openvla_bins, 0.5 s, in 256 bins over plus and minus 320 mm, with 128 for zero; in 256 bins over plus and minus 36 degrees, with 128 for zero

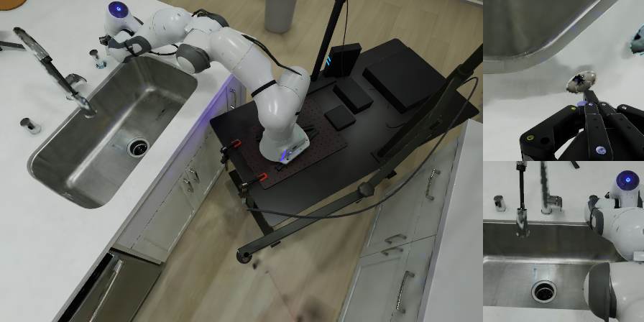R -619 -553 1342, -46 4 89, -86 24 -46, 0. Camera 1230, 0 -43 -90

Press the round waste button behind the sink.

128 130 131 128 128 128 0
